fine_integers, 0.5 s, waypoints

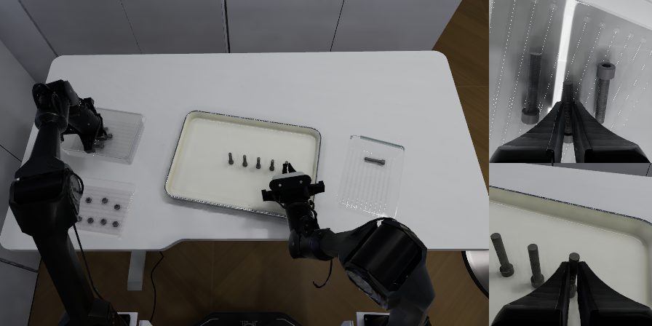R 367 -99 45, 93 11 -35, 14 -99 6, 6. L 480 394 19, 14 -4 -99, 98 16 13, 6. Camera -14 -14 869, 44 2 -90, 1 -100 -2
36679,-9947,4538,-25406,-2312,-17753,627,48008,39419,1902,19590,22844,917,647

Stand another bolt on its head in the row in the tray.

36714,-10009,4402,-25423,-2386,-17733,2302,44617,31951,8669,19614,22062,1764,0
